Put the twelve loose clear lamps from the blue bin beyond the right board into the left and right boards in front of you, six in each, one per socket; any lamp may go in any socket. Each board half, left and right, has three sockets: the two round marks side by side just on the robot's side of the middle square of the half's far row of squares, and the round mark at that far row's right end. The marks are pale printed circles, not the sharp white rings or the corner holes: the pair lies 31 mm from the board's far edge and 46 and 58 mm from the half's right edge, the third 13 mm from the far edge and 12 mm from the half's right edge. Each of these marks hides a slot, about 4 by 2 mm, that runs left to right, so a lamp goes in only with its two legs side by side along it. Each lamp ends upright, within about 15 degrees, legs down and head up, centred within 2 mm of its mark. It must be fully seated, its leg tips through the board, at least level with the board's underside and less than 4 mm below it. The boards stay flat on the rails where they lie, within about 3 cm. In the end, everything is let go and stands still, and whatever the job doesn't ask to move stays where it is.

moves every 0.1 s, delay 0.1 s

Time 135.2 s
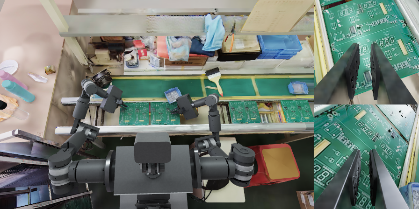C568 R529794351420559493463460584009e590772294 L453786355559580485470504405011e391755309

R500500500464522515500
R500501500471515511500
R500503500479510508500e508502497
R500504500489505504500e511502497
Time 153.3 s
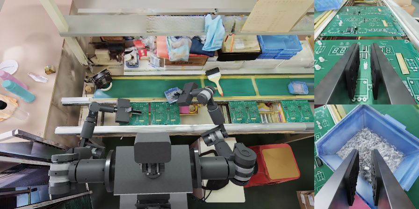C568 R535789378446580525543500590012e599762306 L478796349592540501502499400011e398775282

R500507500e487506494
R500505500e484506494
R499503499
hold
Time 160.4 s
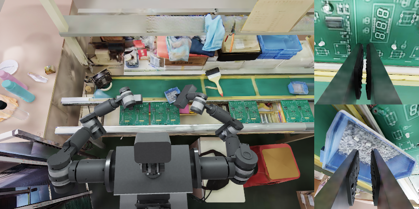C568 R537786378466585540462526412011e616747315 L462798365499599513400500497003e408743319

R503502502521457475500 L500504501
R503502502520457474500 L500503500e505508495
R503502502519458473500 Le506508495
R503502502519458472500e501496502
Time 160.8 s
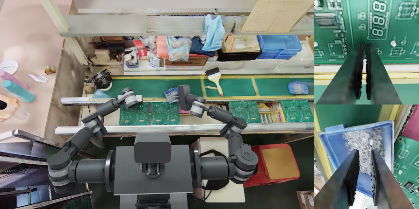C568 R538788378471584545536554424011e619743316 L462799365498599513400499498003e410744319

R503501503519457471500e499500500
R502502501517458470500
R503502502517458470500
R503501503516459470500e500496502
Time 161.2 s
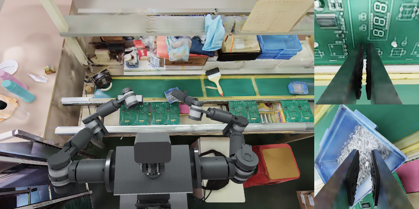C568 R539789379476582551591538482012e620740318 L462799365498599513400499498003e411744319

R503502503515460469500e497502500
R501502500509476481500 Le504504497
R501501500503491493500 Le504504497
R501501501502495496500e496511495
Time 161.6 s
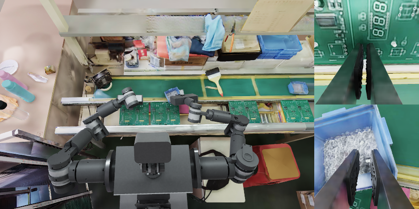C568 R540789380479581555597510523012e620740318 L462799365498599513400499498003e411745318

R501501501502495496500e494516493
R500503499501496497500
R500501501502496497500
R501501501502494495500
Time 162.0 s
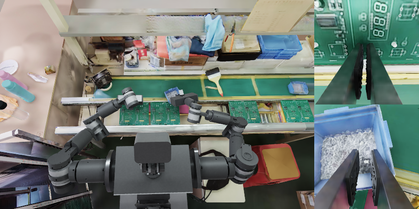C568 R540790380479580556595504530012e619743316 L462799365498599513400499498003e412745318

R502501501502493494500e496509496
R501503501501496497500e495514493
R499506499
R500503500
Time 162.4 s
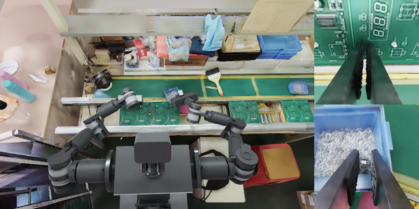C568 R541791380480580556593499536012e618745315 L462799365498599513400499498003e412745318

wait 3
L501501500
L501502499
hold
hold
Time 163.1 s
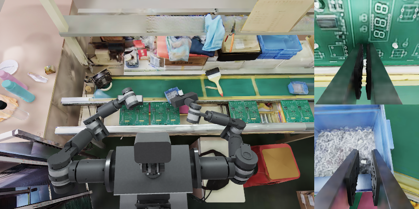C568 R541791380479580556593499536012e618746315 L462799365498599513400499498003e412746318

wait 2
L500502501
L500503501
L500502500
hold
